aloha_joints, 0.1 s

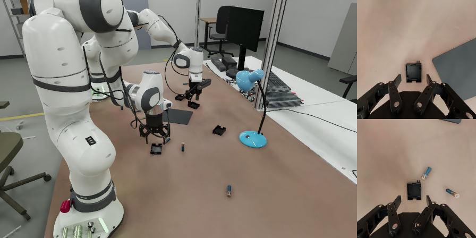R joints 28 1 22 -157 0 159 -25, 252 -226 55, 0 0 -100, 96 -29 0, 78. L joints -21 44 -13 -91 14 133 18, 588 165 36, -1 0 -100, -85 -52 1, 78. Camera 125 -1041 694, 24 82 -53, 96 -28 0
[-0.367, 0.763, -0.235, -1.597, 0.249, 2.321, 0.310, 0.88, 0.480, 0.019, 0.388, -2.747, 0.004, 2.766, -0.434, 0.88]

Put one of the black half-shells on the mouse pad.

[-0.373, 0.802, -0.227, -1.580, 0.258, 2.347, 0.305, 0.84, 0.480, 0.019, 0.388, -2.747, 0.004, 2.766, -0.433, 0.89]
